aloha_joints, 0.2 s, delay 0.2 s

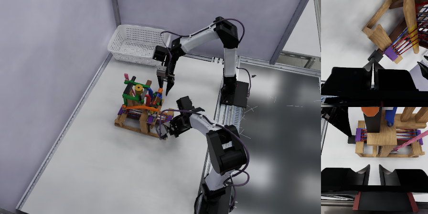R joints 10 101 67 -39 -58 -69, 330 -118 104, 2 87 -49, 100 -2 0, 25. L joints -55 90 53 -31 -20 -99, 222 35 57, 48 -9 -87, 65 -64 42, 0. Camera 126 621 1074, 16 -55 -82, -96 -28 -1
[-0.953, 1.575, 0.925, -0.547, -0.353, -1.727, 0.00, 0.167, 1.768, 1.173, -0.675, -1.020, -1.211, 0.30]

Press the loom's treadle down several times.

[-0.955, 1.519, 0.933, -0.489, -0.352, -1.729, 0.00, 0.167, 1.768, 1.173, -0.675, -1.019, -1.211, 0.29]
